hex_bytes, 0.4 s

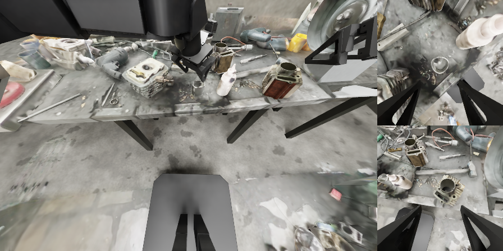R 358 150 296, -15 77 62, 97 0 24, 79. L 23 228 338, 18 96 21, 76 0 -65, 75. Base. Camera 333, 0 87 50, 100 -1 0

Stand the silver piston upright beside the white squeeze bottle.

80080080080080080033F78183268C7F580B8233D0800800800
